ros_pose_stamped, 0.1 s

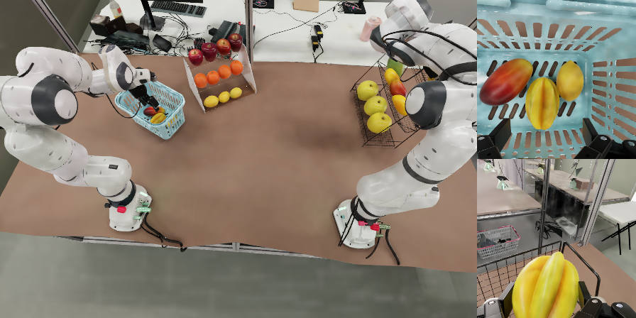R 453 -758 442, -54 -70 -48, -83 53 16, 73. L 442 492 156, 0 -16 -99, -47 -87 14, 87. Camera -286 2 1112, 44 2 -90, 7 -100 1
right_pose: {position: {x: 0.4530, y: -0.7579, z: 0.4420}, orientation: {x: 0.447, y: -0.734, z: 0.184, w: 0.478}}
right_gripper: {position: 0.0732}
left_pose: {position: {x: 0.4419, y: 0.4924, z: 0.1563}, orientation: {x: 0.967, y: -0.241, z: 0.021, w: 0.080}}
left_gripper: {position: 0.0871}

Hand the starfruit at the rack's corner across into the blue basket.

right_pose: {position: {x: 0.4669, y: -0.7445, z: 0.4705}, orientation: {x: 0.447, y: -0.726, z: 0.173, w: 0.493}}
right_gripper: {position: 0.0333}
left_pose: {position: {x: 0.4367, y: 0.4960, z: 0.2014}, orientation: {x: 0.969, y: -0.234, z: 0.013, w: 0.077}}
left_gripper: {position: 0.0867}
